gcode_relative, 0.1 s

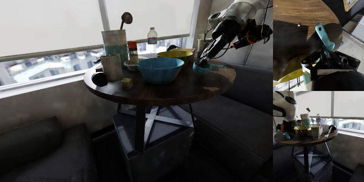R 420 10 42, 16 61 -78, -63 67 40, 16. Camera 218 463 171, 74 -48 -47, -58 -81 -7

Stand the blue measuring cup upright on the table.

G91 G1 X0.2 Y-0.2 Z-2.7 A0.6 B0.7 C0.0 S0.1
